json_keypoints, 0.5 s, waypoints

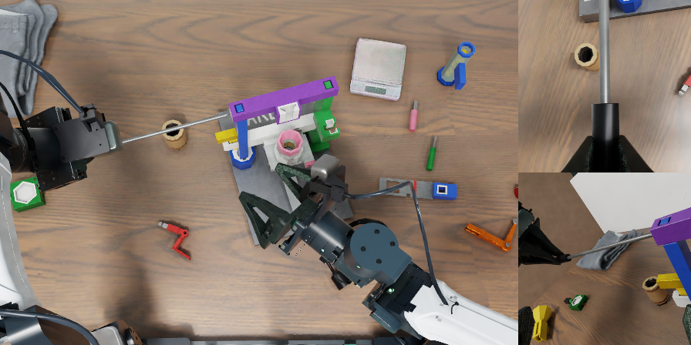R 241 28 236, 65 76 -2, 64 -57 -53, 91. L 302 282 226, 35 -42 -84, -93 -27 -25, 15. Camera 22 38 925, 33 0 -95, 0 -100 0
{"right": {"points": [162.8, -62.8, 238.7, 206.2, 59.1, 265.1, 276.4, -3.4, 207.0]}, "left": {"points": [260.1, 331.7, 326.7, 285.9, 277.2, 221.5, 318.1, 286.5, 230.2]}}

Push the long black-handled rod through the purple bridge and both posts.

{"right": {"points": [162.5, -62.5, 238.7, 206.0, 59.5, 265.3, 276.5, -3.4, 207.2]}, "left": {"points": [263.8, 321.1, 327.0, 296.4, 268.7, 223.5, 314.9, 274.2, 228.6]}}
